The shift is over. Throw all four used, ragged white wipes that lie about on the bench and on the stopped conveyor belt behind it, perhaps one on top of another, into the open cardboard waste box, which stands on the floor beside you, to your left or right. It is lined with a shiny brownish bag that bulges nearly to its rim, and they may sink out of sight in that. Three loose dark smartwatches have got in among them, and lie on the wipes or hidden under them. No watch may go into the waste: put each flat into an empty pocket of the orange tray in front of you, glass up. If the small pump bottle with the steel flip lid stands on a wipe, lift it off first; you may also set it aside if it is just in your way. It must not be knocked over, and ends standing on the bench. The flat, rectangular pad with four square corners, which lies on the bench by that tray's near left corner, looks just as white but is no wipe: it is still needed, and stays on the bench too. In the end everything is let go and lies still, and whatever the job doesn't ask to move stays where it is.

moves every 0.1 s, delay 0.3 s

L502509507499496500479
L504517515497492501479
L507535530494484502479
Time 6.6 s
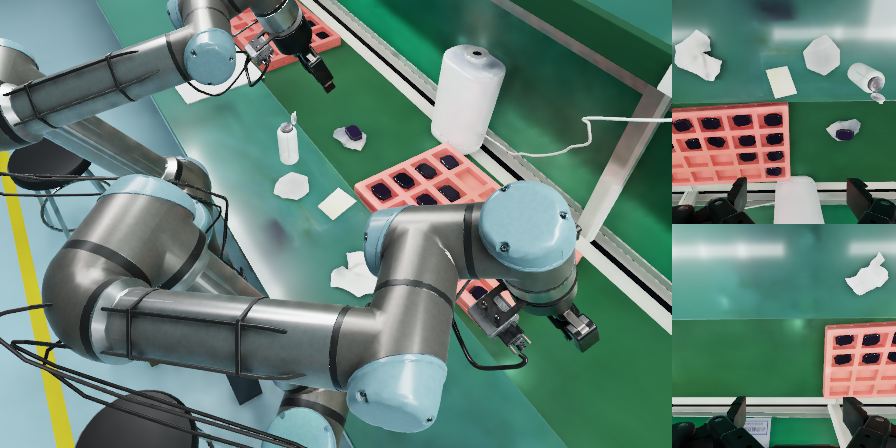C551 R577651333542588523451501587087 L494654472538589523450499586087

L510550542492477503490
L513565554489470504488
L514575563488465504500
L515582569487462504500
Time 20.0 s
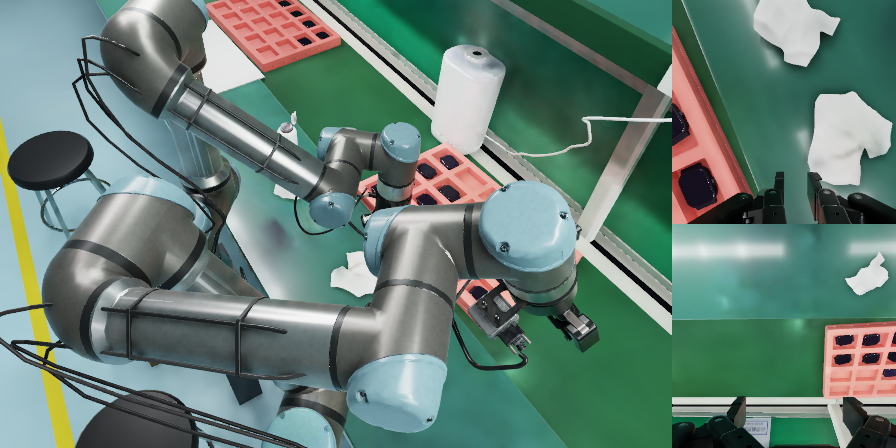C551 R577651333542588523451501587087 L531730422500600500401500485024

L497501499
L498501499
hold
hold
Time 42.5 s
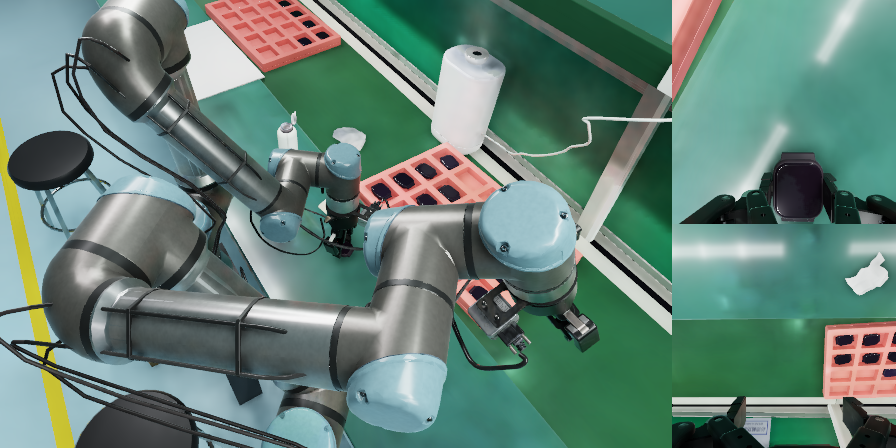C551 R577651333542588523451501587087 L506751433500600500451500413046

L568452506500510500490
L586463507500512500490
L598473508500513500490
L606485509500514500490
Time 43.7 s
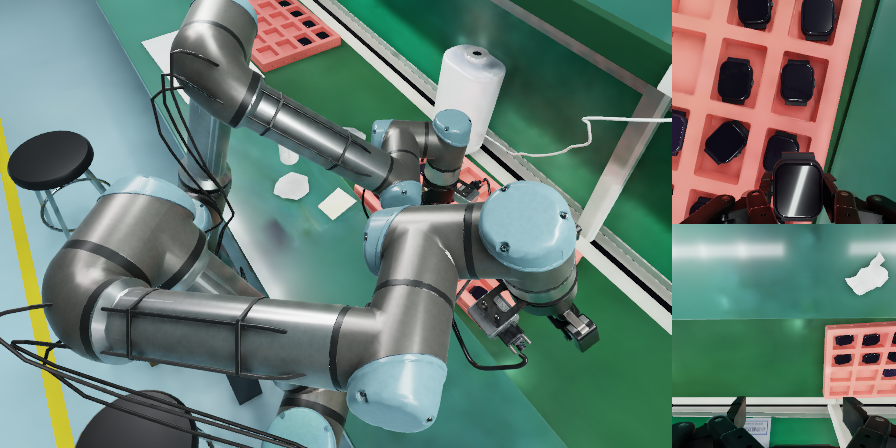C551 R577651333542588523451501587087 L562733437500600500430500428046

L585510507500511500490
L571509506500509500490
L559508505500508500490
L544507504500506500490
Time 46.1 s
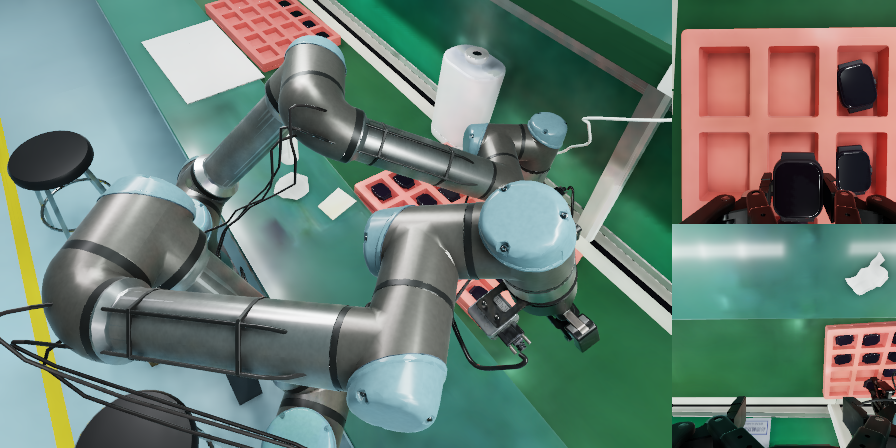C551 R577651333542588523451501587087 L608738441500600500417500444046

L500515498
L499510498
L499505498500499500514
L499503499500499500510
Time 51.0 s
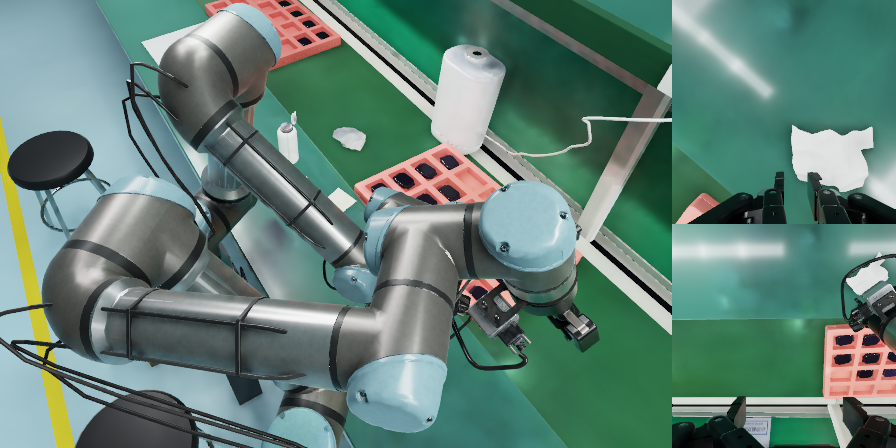C551 R577651333542588523451501587087 L552734374500600500405500531024

L497529494
L498520497
L499513499
L499508499500500500476
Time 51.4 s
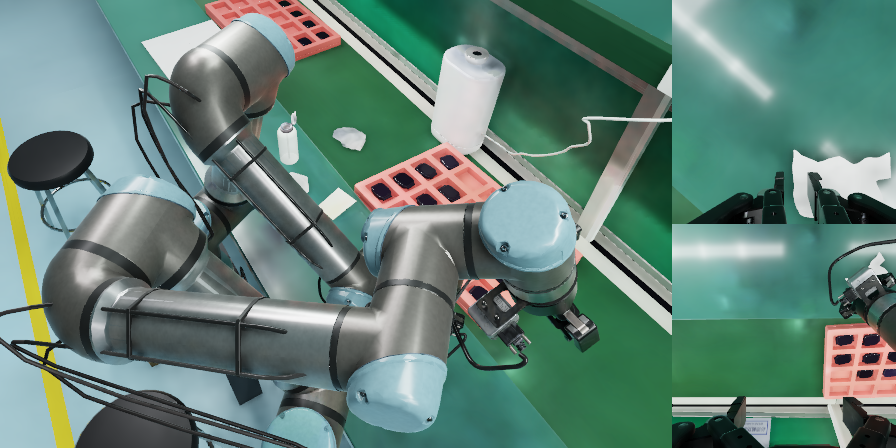C551 R577651333542588523451501587087 L550743370500600500405500530024

L499505500500500500476
L499503500500500500476
L499502500
L499502500500500500485
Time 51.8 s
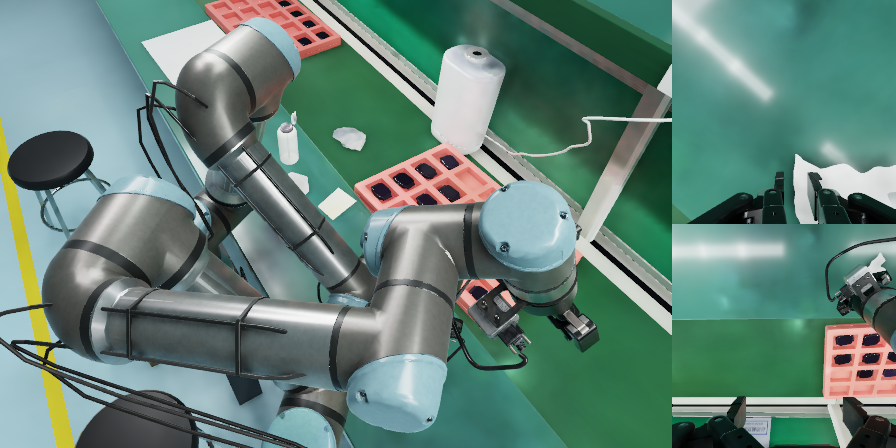C551 R577651333542588523451501587087 L550746369500600500404500530024

hold
hold
hold
hold
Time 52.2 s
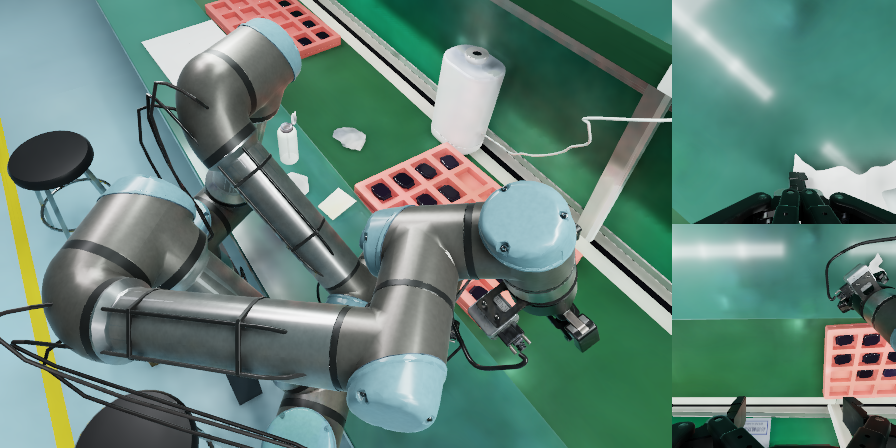C551 R577651333542588523451501587087 L550747369500600500405500530000

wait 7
L500495500501500504528
L500490500502500508528
L501489500505500519528
L500490500508500528528
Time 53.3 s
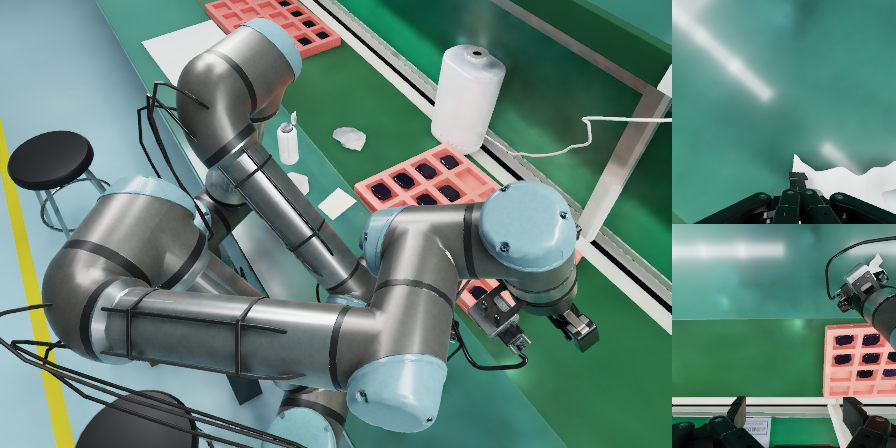C551 R577651333542588523451501587087 L550747369500600500405500530000

L500492500510500534518
L500493500511500536500
L497500501509500531500
L495506502507500524500
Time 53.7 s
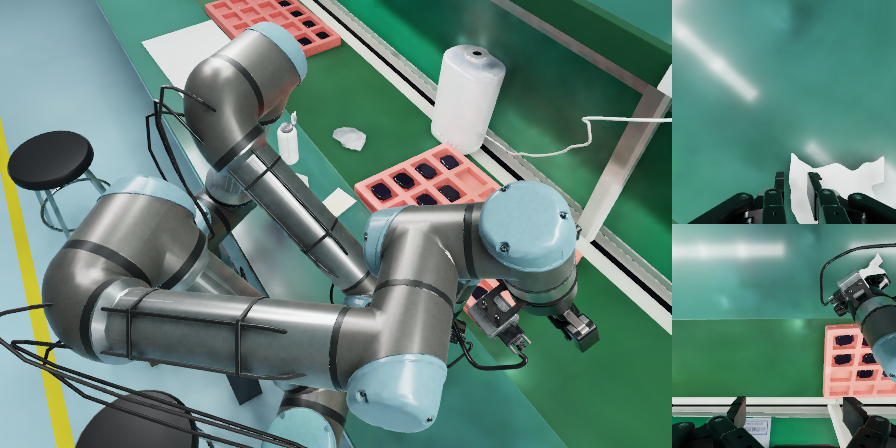C551 R577651333542588523451501587087 L550745369487599504405487530026

L494510502505500516500
L494512502503500509500
L496510502502500505500
L497507501
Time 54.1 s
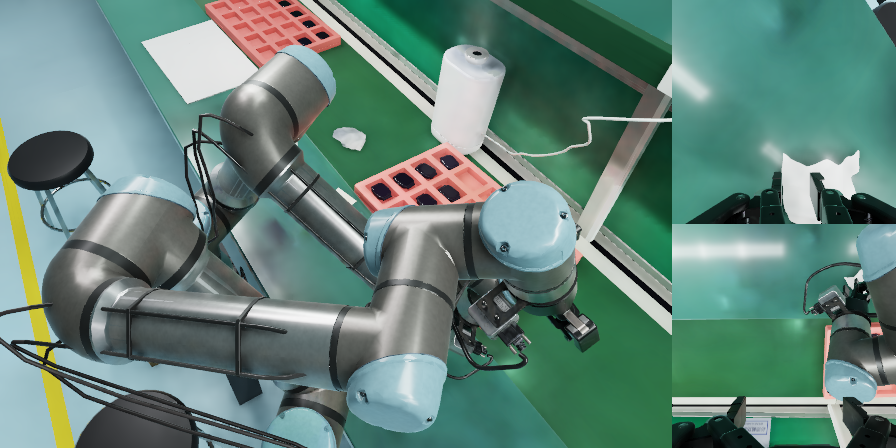C551 R577651333542588523451501587087 L549745369462592512413460528028

L499504501
L499502500
hold
hold
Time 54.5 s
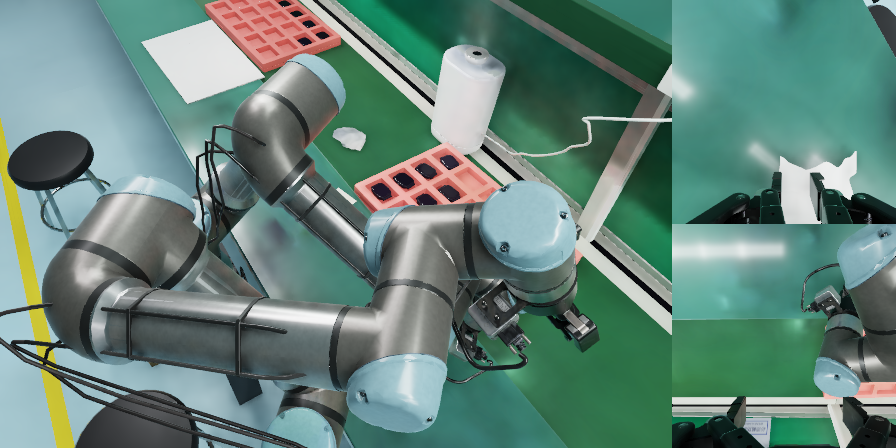C551 R577651333542588523451501587087 L548747370457589514415455527028

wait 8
L504499499
L507499498
L507499499
L505500499
L503500500
hold
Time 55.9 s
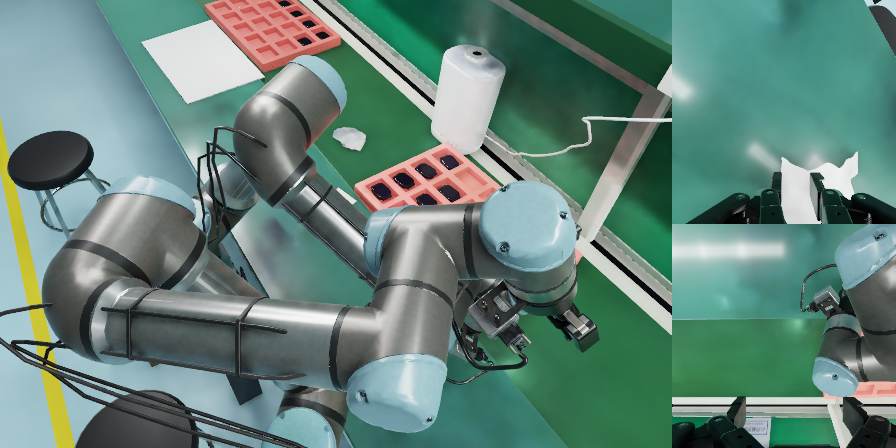C551 R577651333542588523451501587087 L548747369456589514415454527028

hold
hold
hold
hold
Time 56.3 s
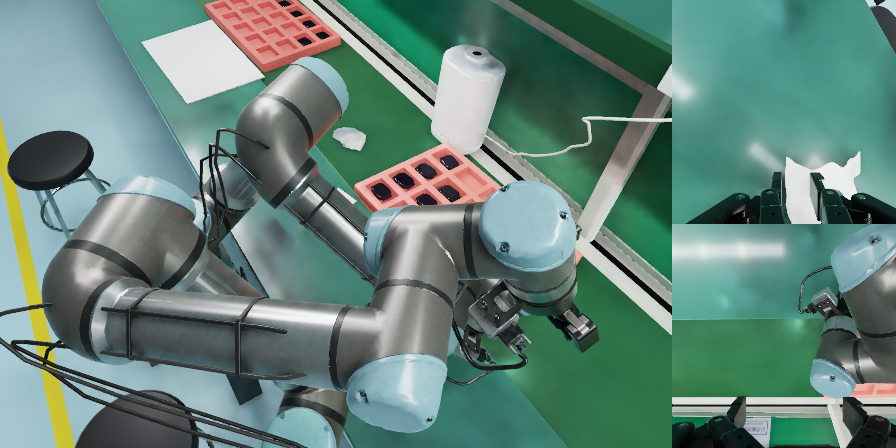C551 R577651333542588523451501587087 L549747369456589514415454527028

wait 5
L501493500498500494500
L501486500496500488500
L496474504492500477500
L491464507489500467500
L477467516486500457500
L465473524484500450500
L457482529483500449500
L453488532483500449500
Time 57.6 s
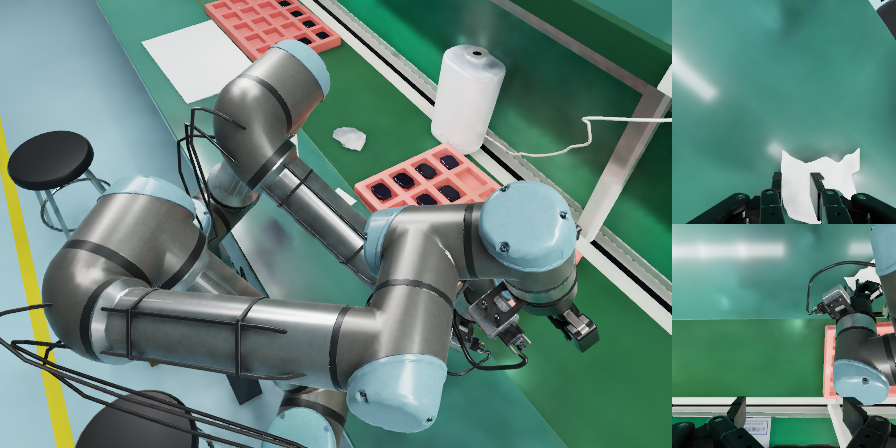C551 R577651333542588523451501587087 L549743370471595509409470529028

L455492531485500454500
L458494529486500458500
L464495525488500465500
L469496521490500471500
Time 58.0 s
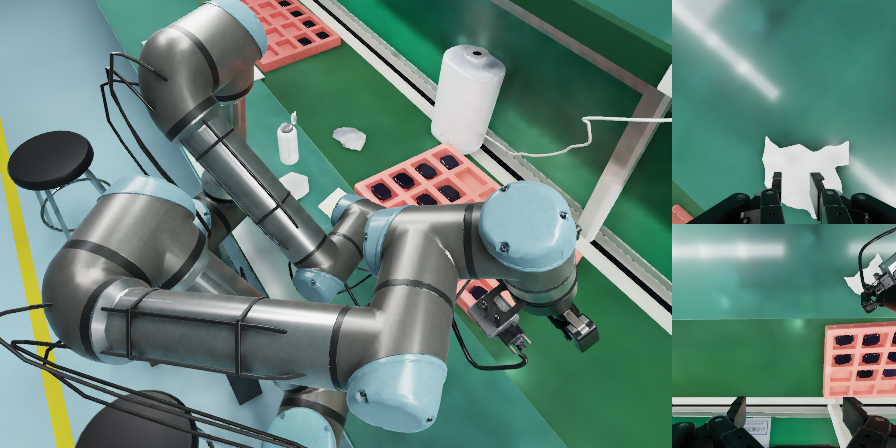C551 R577651333542588523451501587087 L540738376513599496406513530028

L477496516493500479500
L483497512495500484500
L489498508497500490500
L493498504498500494500
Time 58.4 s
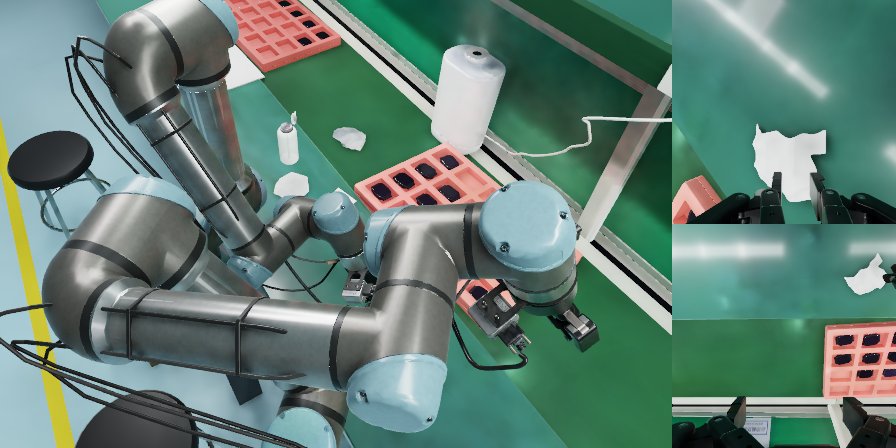C551 R577651333542588523451501587087 L532737382542590486415544527028

L496499502499500497500
L498499501
hold
hold
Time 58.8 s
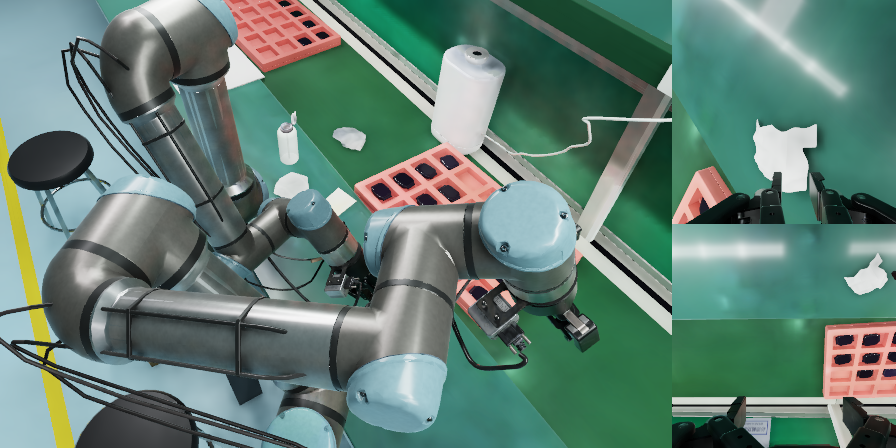C551 R577651333542588523451501587087 L529736384551584484420554526028

hold
hold
hold
hold
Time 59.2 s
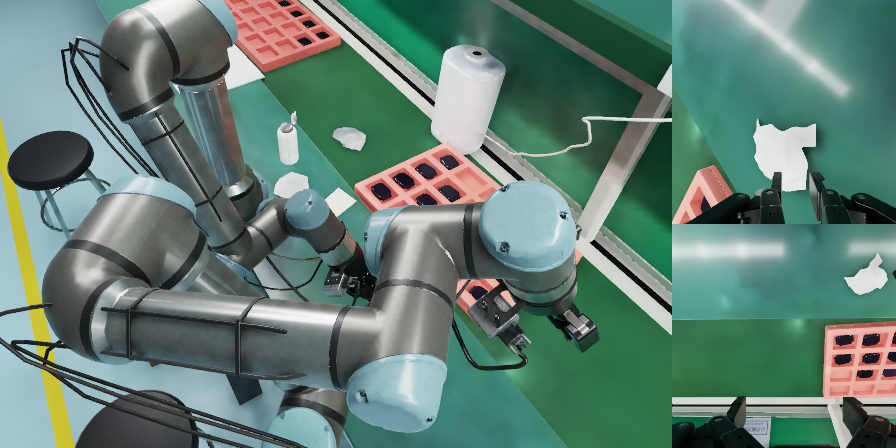C551 R577651333542588523451501587087 L528736385552584484420555526028

L502508498
L504515497
L508524496
L510530495
L512530495
L513528495
L512521495
L510516496
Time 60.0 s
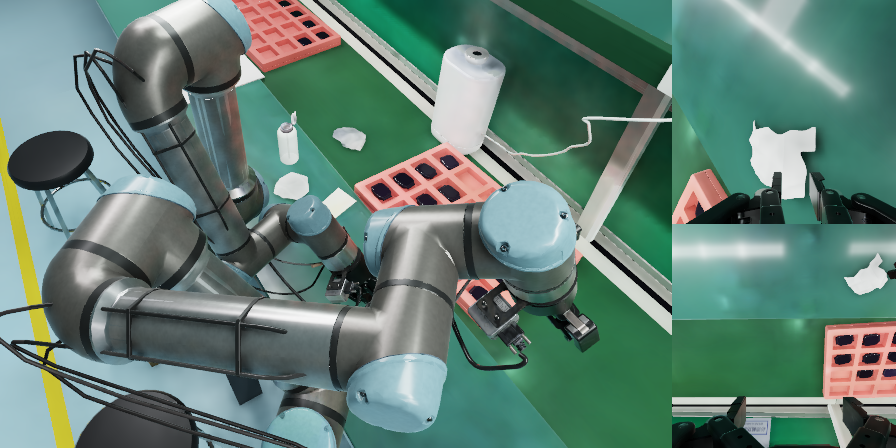C551 R577651333542588523451501587087 L530741384552584484420555526028

L507511498
L505507499
L503504499499500500472
L502502499499500500472
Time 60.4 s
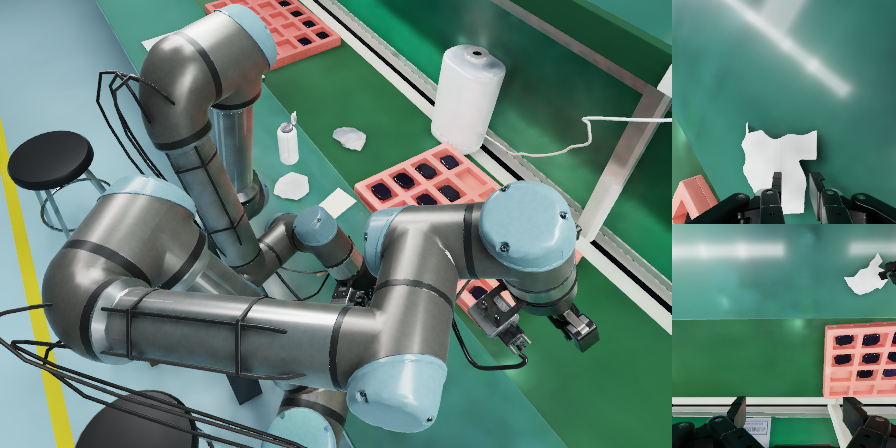C551 R577651333542588523451501587087 L532746383552584484420555526028

L501501499499500500472
hold
L501500500500500500482
L501500500500500500491
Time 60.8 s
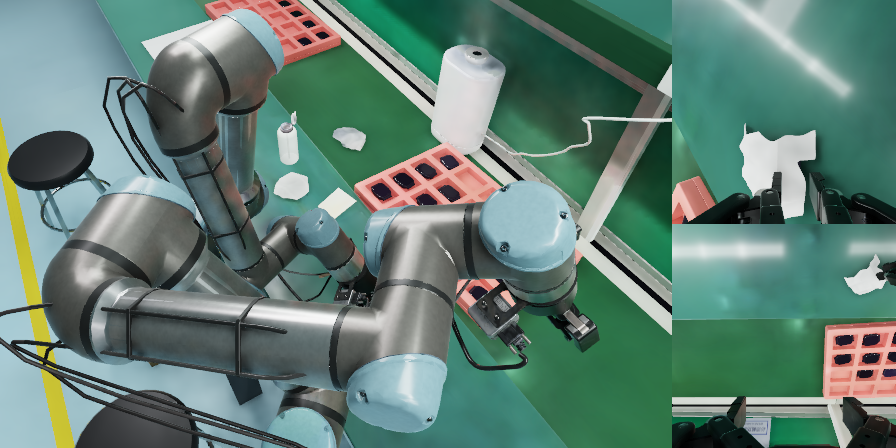C551 R577651333542588523451501587087 L533748382552584483420555525023

L500500500500500500491
L500500500500500500491
hold
hold
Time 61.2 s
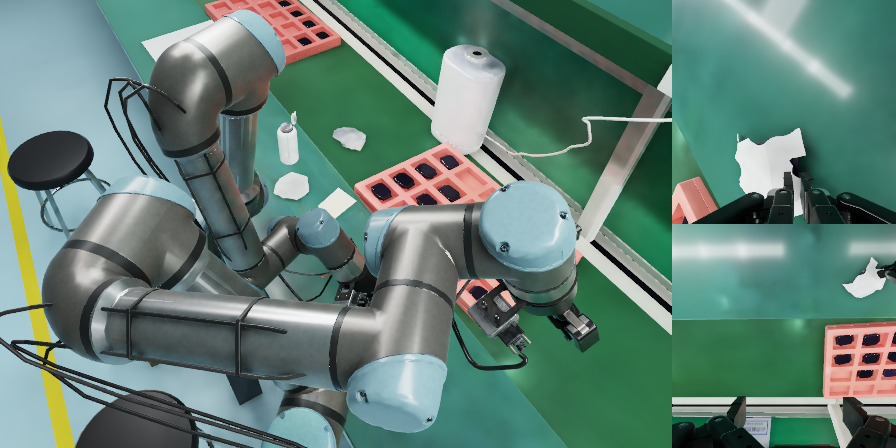C551 R577651333542588523451501587087 L533748382552584483420555525010

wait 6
L499488501501500503491
L498477502502499506491
L495455507504499511491
L493436512505498515491
L486421525506497520491
